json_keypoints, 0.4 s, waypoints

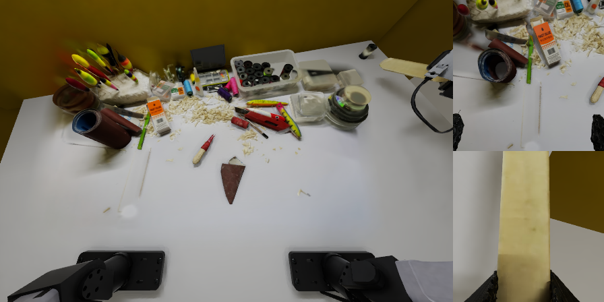R 470 -628 129, 67 -47 -57, 49 -29 82, 33. L 275 293 319, 48 0 -88, 0 -100 0, 94. Camera 158 0 396, 34 0 -94, 0 -100 0
{"right": {"points": [389.1, -571.4, 197.4, 456.9, -620.4, 107.4, 482.8, -635.7, 150.8]}, "left": {"points": [217.0, 292.9, 423.9, 275.1, 235.6, 319.1, 274.6, 349.6, 318.5]}}

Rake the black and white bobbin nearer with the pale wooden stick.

{"right": {"points": [456.5, -598.7, 188.5, 539.8, -673.3, 143.7, 545.9, -675.1, 162.7]}}
